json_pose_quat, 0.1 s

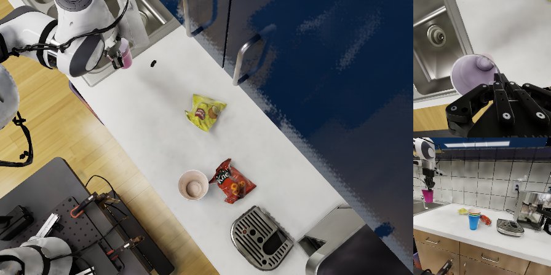R 556 309 230, 9 19 -98, -33 -92 -21, 5. Camera 446 -221 1029, 17 20 -96, 75 -66 0
{"arm": {"position": [0.556, 0.309, 0.230], "rotation": [0.104, -0.979, 0.172, -0.030], "gripper": 0.005}}

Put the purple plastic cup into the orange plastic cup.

{"arm": {"position": [0.535, 0.268, 0.268], "rotation": [0.102, -0.974, 0.199, -0.019], "gripper": 0.000}}
